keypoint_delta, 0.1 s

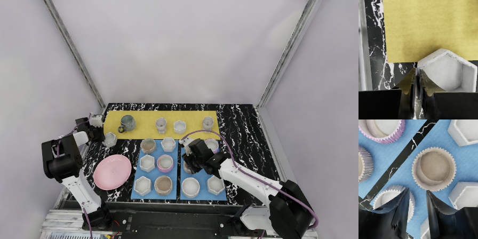R 44 772 361, -40 78 47, 76 0 65, 24. L -494 848 585, 2 72 69, 100 2 -5, 4. Camera 885, -2 76 65, 100 2 0

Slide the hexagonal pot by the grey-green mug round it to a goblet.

R500500500 L515514494499509489508510488
